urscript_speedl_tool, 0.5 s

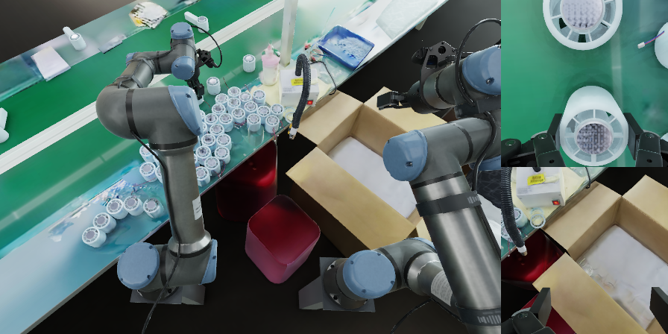R 381 591 497, 0 87 49, 100 2 -4, 87. L -239 964 888, 0 100 1, 61 1 -79, 57. Camera 1019, 0 88 48, 100 0 0

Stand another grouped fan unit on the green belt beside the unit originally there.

speedl(in_tool([0.000, 0.000, 0.000, 0.00, 0.00, 0.00]), a=5) # right
rq_move(1) # right
speedl(in_tool([0.001, -0.001, 0.003, -0.01, -0.01, 0.00]), a=5) # left
rq_move(27) # left
